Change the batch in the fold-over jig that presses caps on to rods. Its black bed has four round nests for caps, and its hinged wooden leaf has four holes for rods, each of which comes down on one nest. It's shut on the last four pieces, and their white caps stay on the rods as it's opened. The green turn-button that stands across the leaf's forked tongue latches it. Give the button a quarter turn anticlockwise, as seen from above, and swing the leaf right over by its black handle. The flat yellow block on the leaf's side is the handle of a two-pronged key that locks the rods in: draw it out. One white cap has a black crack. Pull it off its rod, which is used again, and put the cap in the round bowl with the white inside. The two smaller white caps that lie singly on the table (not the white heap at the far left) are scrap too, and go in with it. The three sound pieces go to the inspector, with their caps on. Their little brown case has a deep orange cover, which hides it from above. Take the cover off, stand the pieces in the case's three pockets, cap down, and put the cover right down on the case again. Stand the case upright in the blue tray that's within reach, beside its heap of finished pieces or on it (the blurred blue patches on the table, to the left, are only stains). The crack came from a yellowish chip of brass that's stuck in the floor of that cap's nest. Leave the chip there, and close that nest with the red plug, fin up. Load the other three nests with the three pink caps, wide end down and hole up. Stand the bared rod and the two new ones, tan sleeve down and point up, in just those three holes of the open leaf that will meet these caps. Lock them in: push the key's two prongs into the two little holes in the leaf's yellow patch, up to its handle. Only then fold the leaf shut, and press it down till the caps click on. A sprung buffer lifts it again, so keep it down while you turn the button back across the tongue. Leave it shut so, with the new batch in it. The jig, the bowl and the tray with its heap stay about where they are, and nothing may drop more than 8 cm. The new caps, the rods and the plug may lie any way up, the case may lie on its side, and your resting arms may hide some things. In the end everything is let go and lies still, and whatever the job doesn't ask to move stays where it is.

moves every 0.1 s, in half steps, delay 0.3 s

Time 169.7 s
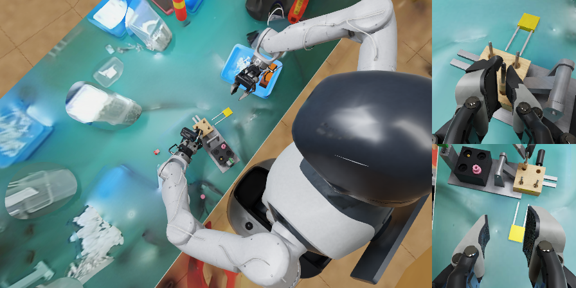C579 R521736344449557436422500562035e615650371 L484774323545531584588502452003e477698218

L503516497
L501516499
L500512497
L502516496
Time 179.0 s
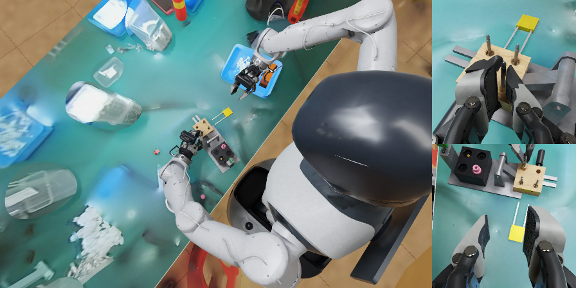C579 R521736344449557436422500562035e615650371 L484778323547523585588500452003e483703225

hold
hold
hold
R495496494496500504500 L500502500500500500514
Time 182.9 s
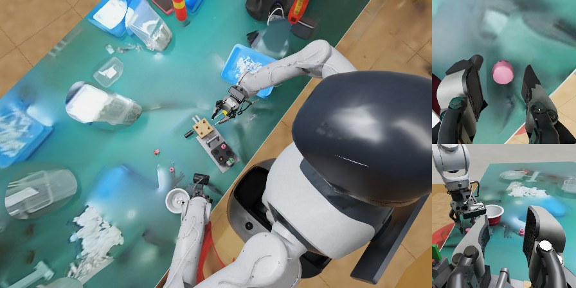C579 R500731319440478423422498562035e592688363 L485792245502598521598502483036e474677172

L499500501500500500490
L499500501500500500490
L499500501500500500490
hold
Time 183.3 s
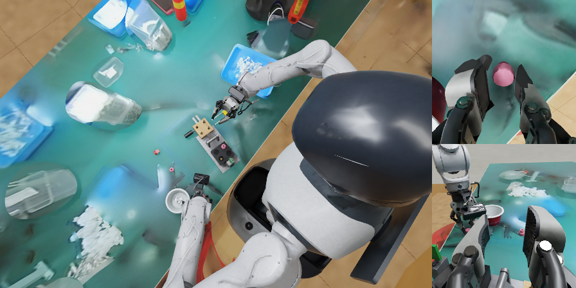C579 R500731319440478423422498562035e592688363 L485792245502598521598502482021e474677172

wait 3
L500494500
L500490500
L498466504509502498490
L498444510517506498490
L493416525531510496490
L495398537544514492490
L488396552550514490490
L490400566553516487490
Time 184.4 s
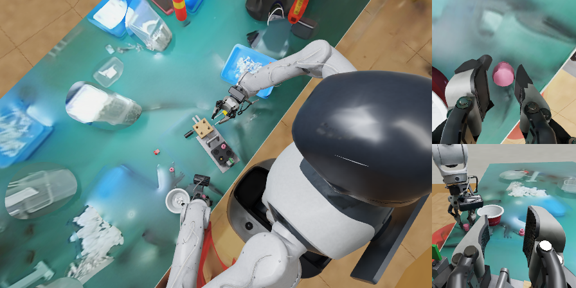C579 R500731319440478423422498562035e592688363 L486785246506596529598501479021e476672167

L489412580552516486490
L489424580549516485490
L494430592550516484490
L495434599550516481490
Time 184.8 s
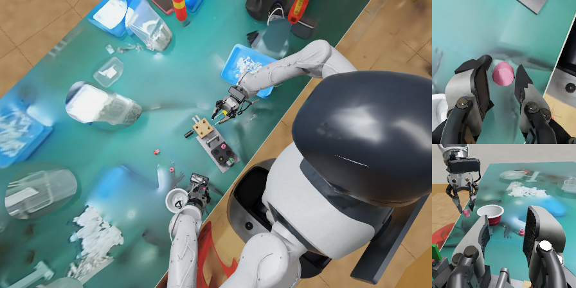C579 R500731319440478423422498562035e592688363 L487764258521577560595500467021e479664160

L498440605549518477490
L500444608549518477490
L504450612548516475490e485588584
L509454611548516473490e494596600
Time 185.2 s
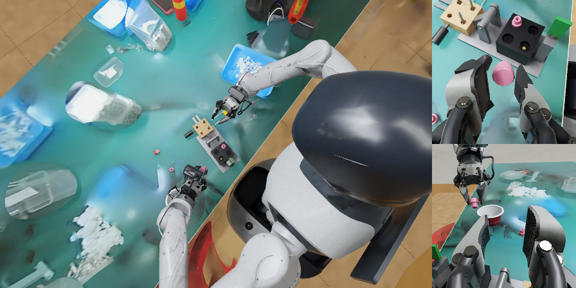C579 R500731319440478423422498562035e592688363 L487750278539546580590500456021e476670167

L517464608545516470490
L523472606543516470490
L523480585534512475490
L519488566524510481490
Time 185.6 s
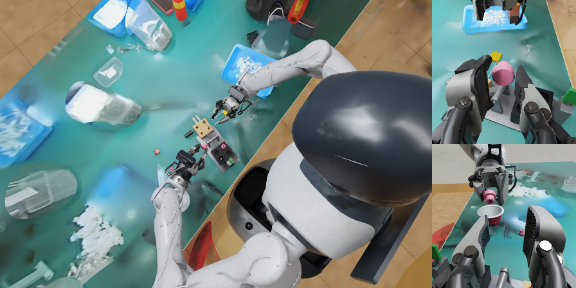C579 R500731319440478423422498562035e592688363 L490738300555507583583501445021e473686185

L510496534512506492490
L502498514
L496498501
L499496501
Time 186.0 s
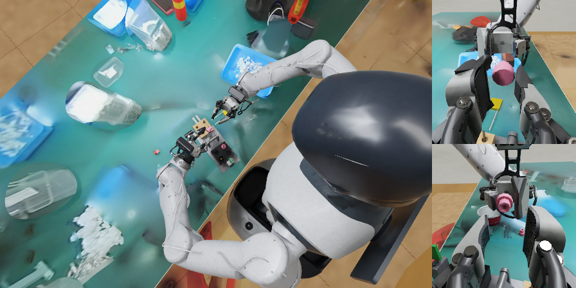C579 R500731319440478423422498562035e592688363 L495734315561480577578500438021e476698207

L499496501
L499496501
L499496501
L499496501
L499496501
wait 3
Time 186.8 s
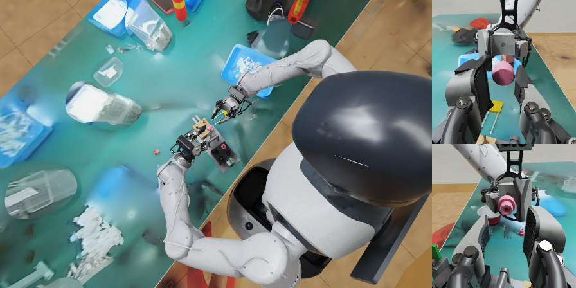C579 R500731319440478423422498562035e592688363 L495734316561479576578501437021e476699209

R497500497
R495502494500502500500
R488502484500504500500
R484500474500504500500
R482498471
R481498474499502501500e498516491
R486498478e499514493
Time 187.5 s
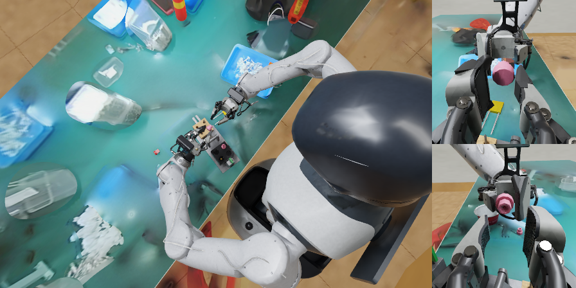C579 R498732317438479425423497564035e592689363 L495734316561479576578501437021e476699209

R492498485
R496498493499500501472
R499498496499500501472
R499498499500500500483
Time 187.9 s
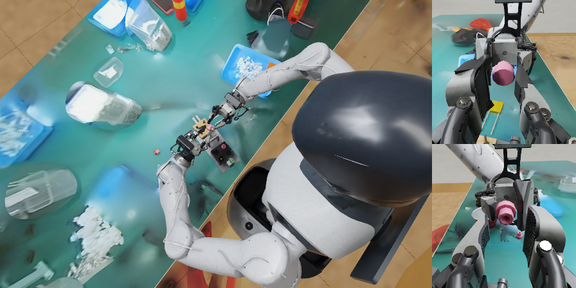C579 R495732313437479426424497565035e592690362 L495734316561479576578501437021e476699209

R499498499500500500494
R499498499500500500494
R499498499500500500494
hold
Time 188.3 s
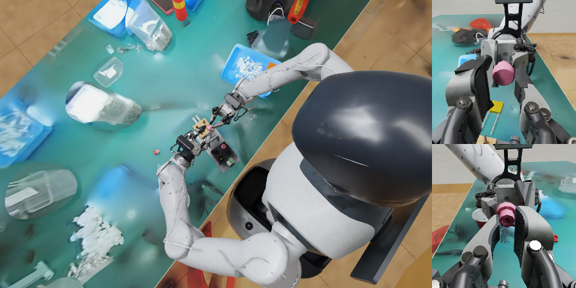C579 R495732313437479426424497565014e591691362 L495734316561479576578501437021e476699209

hold
hold
hold
L500500500500500500516
L500500500500500500516
L501500501500500500511
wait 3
